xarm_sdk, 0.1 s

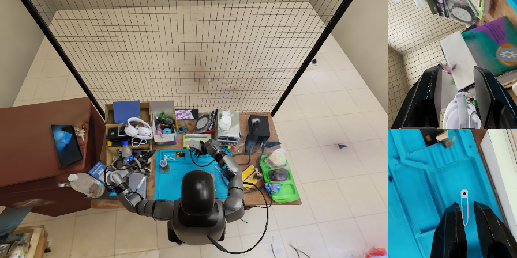R 358 6 16, 11 45 -89, 97 -25 -1, 13. L 297 235 152, 68 -71 -18, 15 38 -91, 30. Camera -120 36 1118, 50 -1 -86, 1 -100 2
right.set_servo_cartesian([357.7, 5.6, 16.4, -179.5, -27.4, 75.5])
right.set_gripper_position(139)
left.set_servo_cartesian([297.0, 235.4, 152.3, -101.4, 21.8, -140.3])
left.set_gripper_position(321)

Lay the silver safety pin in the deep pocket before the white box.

right.set_servo_cartesian([355.5, 3.9, 37.3, -179.5, -27.3, 75.6])
right.set_gripper_position(137)
left.set_servo_cartesian([297.2, 235.3, 152.2, -101.4, 21.8, -140.3])
left.set_gripper_position(323)
